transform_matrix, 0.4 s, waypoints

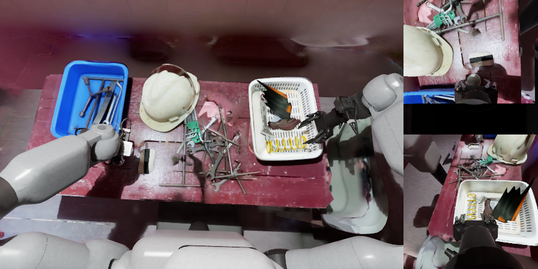R 420 -374 106, -15 36 -92, 98 18 -9, 62. L 359 291 40, 15 5 -99, -98 14 -14, 75. Camera 173 -12 972, 27 1 -96, 3 -100 0
right matrix: -0.135 0.979 -0.155 0.420 0.915 0.183 0.359 -0.374 0.380 -0.093 -0.920 0.106; gripper: 0.062
left matrix: -0.134 -0.980 0.146 0.359 -0.989 0.142 0.048 0.291 -0.067 -0.138 -0.988 0.040; gripper: 0.075

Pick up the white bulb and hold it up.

right matrix: -0.110 0.988 -0.112 0.428 0.884 0.149 0.442 -0.347 0.454 -0.050 -0.890 0.138; gripper: 0.063
left matrix: -0.134 -0.980 0.146 0.362 -0.989 0.142 0.048 0.292 -0.068 -0.137 -0.988 0.031; gripper: 0.024
